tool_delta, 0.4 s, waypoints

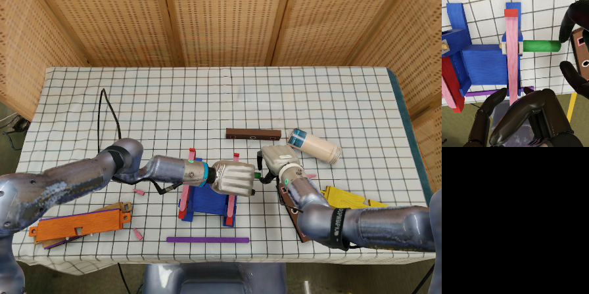R 109 714 205, -58 78 -23, -6 24 97, 27, tips -22 99 109, -40 123 135, -40 85 90, -52 87 72, -66 87 59. L 31 692 161, -3 98 -18, 99 1 -13, 26, tips 15 96 109, 39 119 136, 33 85 81, 45 87 64, 61 89 53. Camera 850, -1 93 38, 100 1 0

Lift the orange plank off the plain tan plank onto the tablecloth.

R500500499500500500507t500500500i500500500 L501497500500500499510t500500499i500500500
